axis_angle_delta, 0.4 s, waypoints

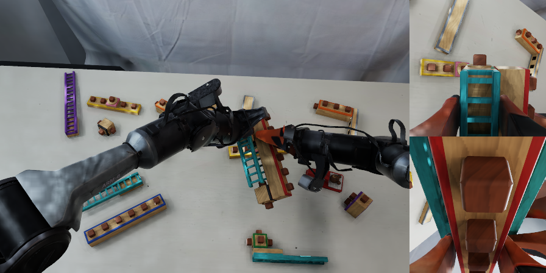R 375 -129 180, 37 84 -40, -28 51 81, 31. L 390 -68 192, 50 -44 -74, 12 -82 56, 31. Camera -7 -9 758, 55 3 -83, 5 -100 0

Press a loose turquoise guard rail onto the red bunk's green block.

right position: 0.2 -0.1 -0.1; rotation: -0.30 0.33 -0.90 0.8; gripper: 0.0
left position: 0.2 0.0 0.0; rotation: 0.21 0.83 0.51 0.2; gripper: 4.6
